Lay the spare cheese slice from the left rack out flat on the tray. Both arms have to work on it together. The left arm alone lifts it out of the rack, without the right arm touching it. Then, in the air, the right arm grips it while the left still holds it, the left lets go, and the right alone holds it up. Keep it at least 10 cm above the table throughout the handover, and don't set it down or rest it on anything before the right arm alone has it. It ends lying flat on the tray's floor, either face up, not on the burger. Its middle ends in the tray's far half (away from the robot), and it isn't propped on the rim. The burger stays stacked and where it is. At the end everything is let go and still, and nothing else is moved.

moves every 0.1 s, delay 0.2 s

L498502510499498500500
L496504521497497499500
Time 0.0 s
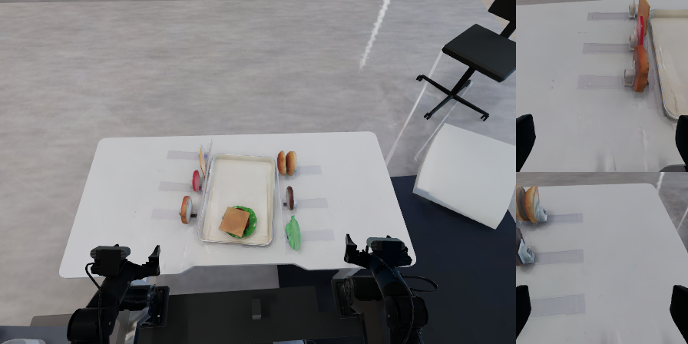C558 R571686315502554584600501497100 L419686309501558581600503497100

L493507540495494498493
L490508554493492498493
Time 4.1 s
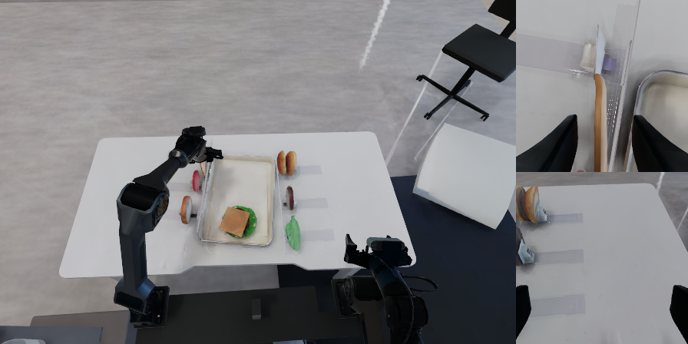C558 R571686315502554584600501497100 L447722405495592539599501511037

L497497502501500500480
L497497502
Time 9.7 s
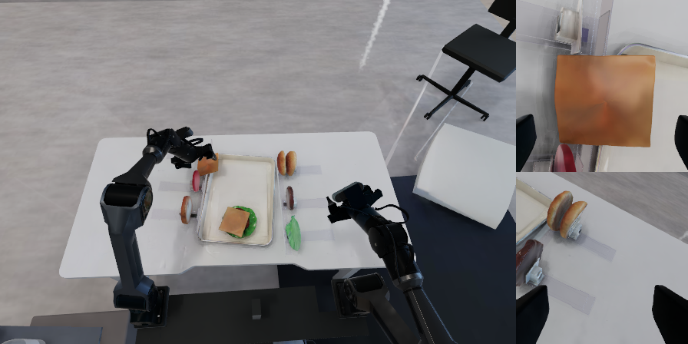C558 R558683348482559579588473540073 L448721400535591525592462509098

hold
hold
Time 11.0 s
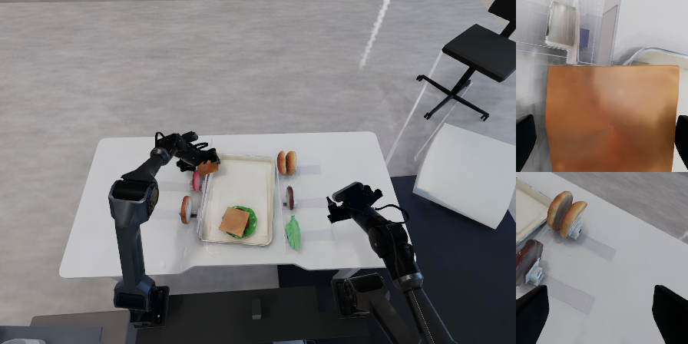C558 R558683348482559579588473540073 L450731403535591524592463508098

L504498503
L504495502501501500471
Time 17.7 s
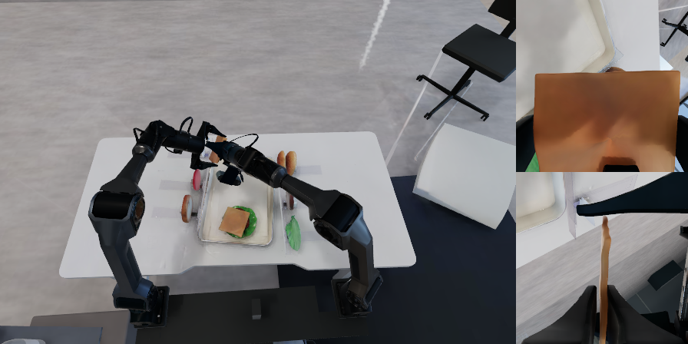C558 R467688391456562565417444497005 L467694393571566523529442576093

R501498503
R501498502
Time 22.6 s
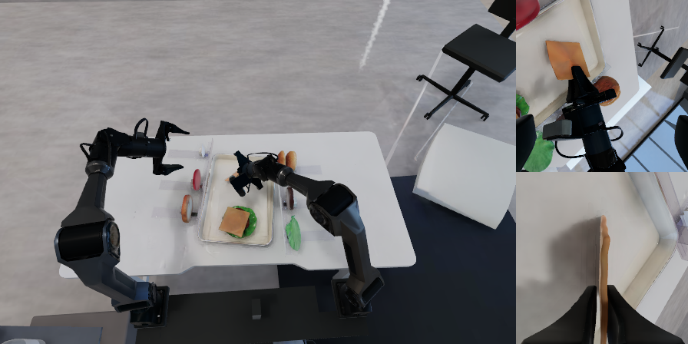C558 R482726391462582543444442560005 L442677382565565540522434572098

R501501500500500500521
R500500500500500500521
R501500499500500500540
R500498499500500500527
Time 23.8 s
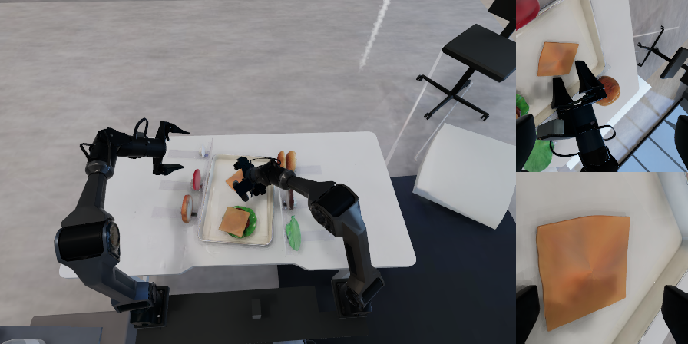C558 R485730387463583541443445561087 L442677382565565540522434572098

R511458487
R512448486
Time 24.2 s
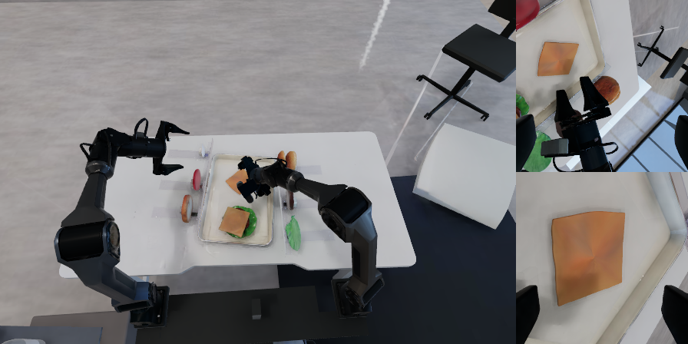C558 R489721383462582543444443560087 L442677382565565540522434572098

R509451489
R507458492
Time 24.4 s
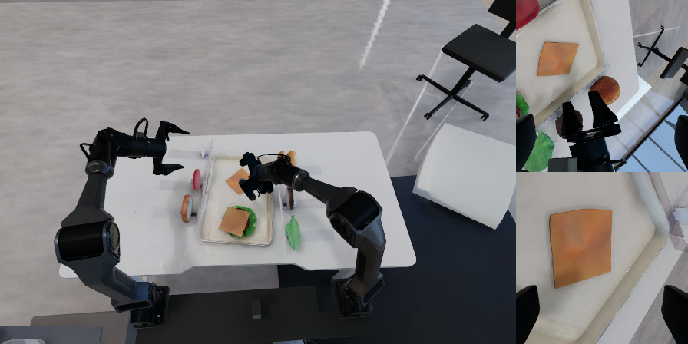C558 R491713381462582543444443560087 L442677382565565540522434572098

R505473495
R503483497
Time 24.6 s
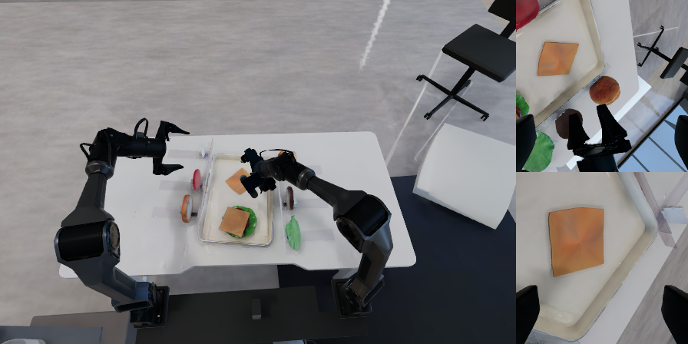C558 R492706380462582542444443560087 L442677382565565540522434572098

R502489498
R501490499
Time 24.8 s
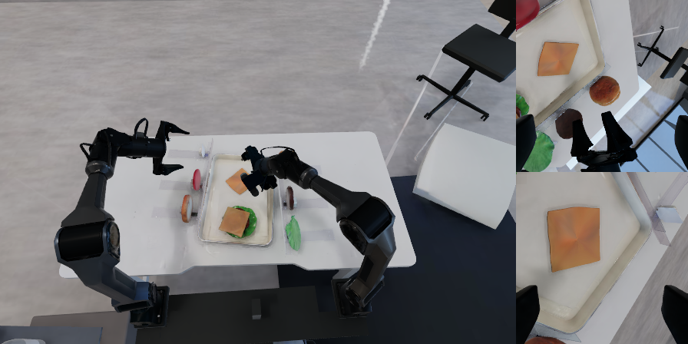C558 R492703379462582542444443560087 L442677382565565540522434572098

R501490500
R501490500
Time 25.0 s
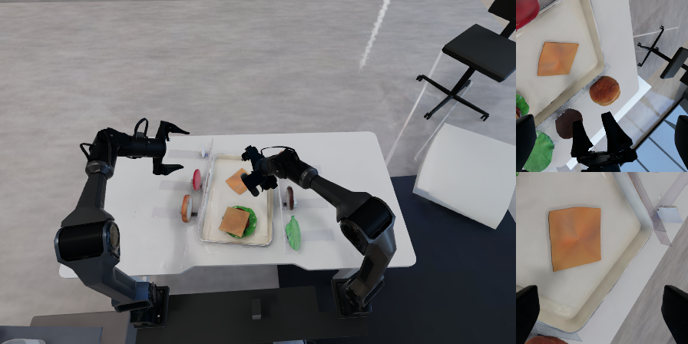C558 R492703379462582542444443560087 L442677382565565540522434572098

R501492500
R501494500
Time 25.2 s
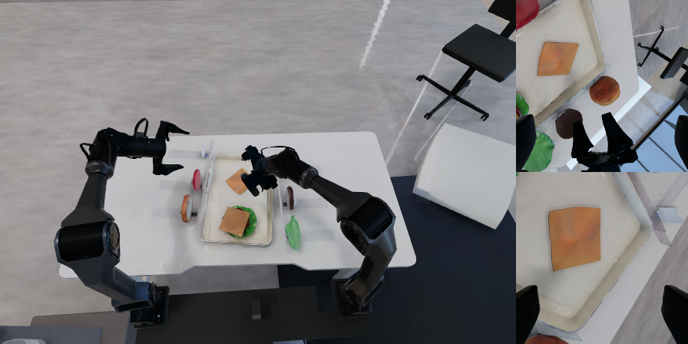C558 R493702379462582542444443560087 L442677382565565540522434572098

R500497500
hold
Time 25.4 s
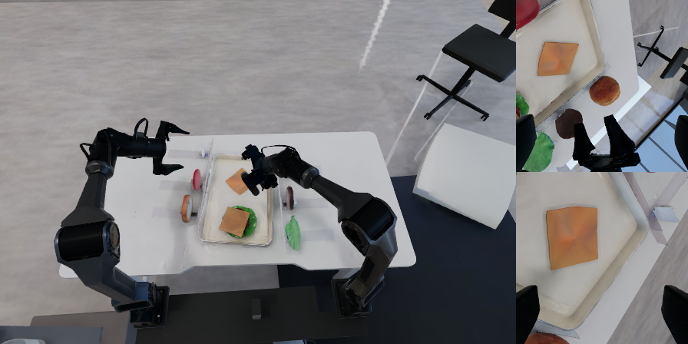C558 R493701379462582542444443560087 L442677382565565540522434572098

hold
hold
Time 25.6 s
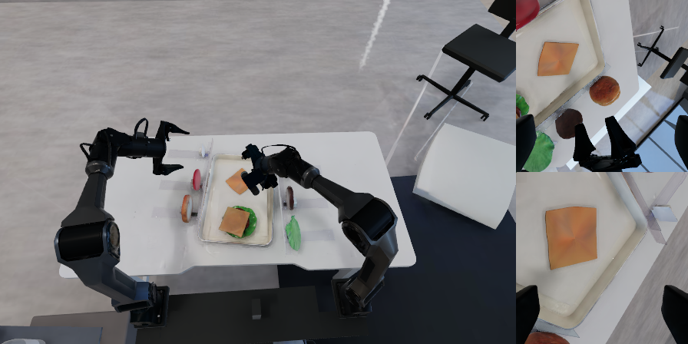C558 R493700379462582543445443560087 L442677382565565540522434572098

hold
hold
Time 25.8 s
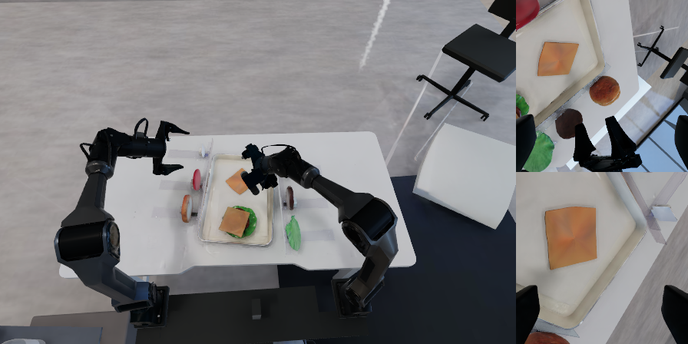C558 R493700379462582543445443560087 L442677382565565540522434572098

hold
hold
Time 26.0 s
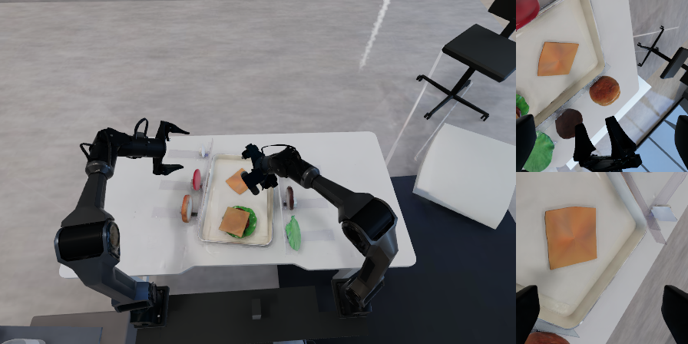C558 R493700379462582543445443560087 L442677382565565540522434572098

hold
hold
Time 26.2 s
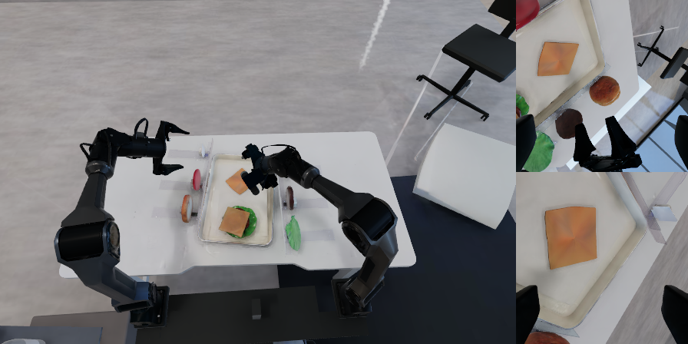C558 R493700379462582543445443560087 L442677382565565540522434572098

hold
hold
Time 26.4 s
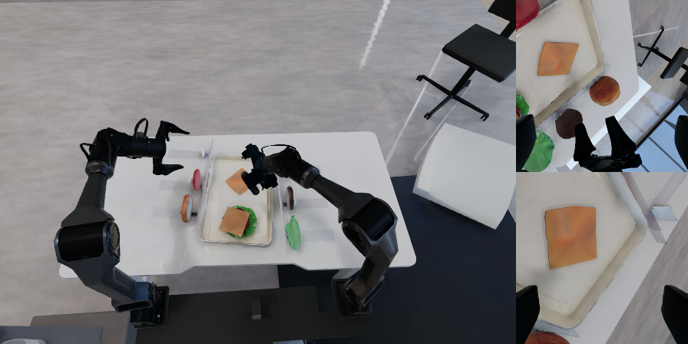C558 R493700379462582543445443560087 L442677382565565540522434572098

hold
hold
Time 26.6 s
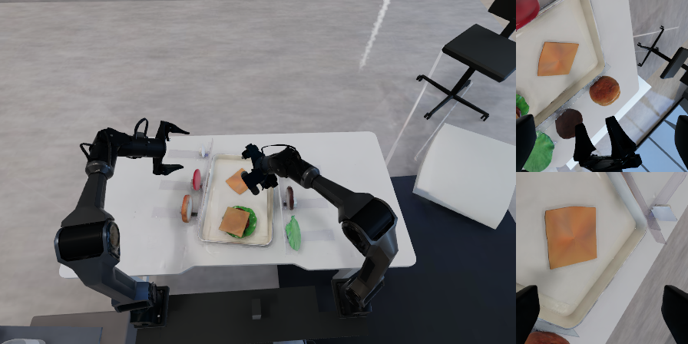C558 R493700379462582543445443560087 L442677382565565540522434572098

hold
hold
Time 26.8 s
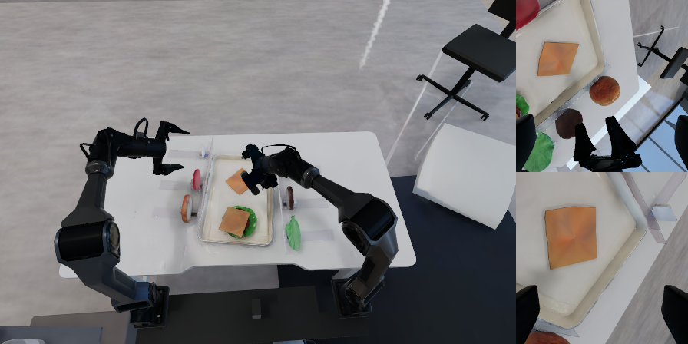C558 R493700379462582543445443560087 L442677382565565540522434572098

done
